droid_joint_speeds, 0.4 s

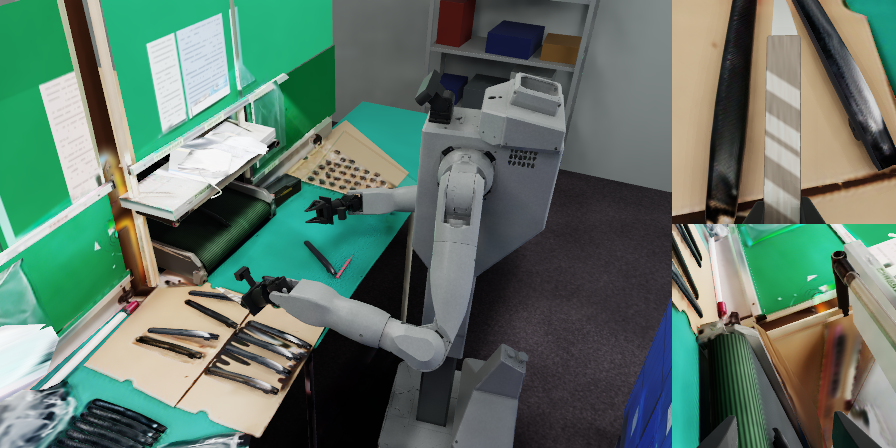R joints 2 -29 20 103 42 33 5, 541 -64 146, 54 83 12, 19 -26 95, 40. L joints -3 41 2 -103 34 48 17, 600 385 99, 71 -28 -64, -32 -94 5, 14. Torso joints -170. Base. Camera -55 1630 1338, 23 -79 -56, -96 -28 0

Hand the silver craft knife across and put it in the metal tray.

[-0.33, -0.03, 0.23, -0.18, 0.30, 0.24, -0.10, 0.56, -0.05, -0.16, -0.12, -0.26, 0.18, 0.02, -0.40, 1.00, 0.000, 0.000, 0.000, -0.002]
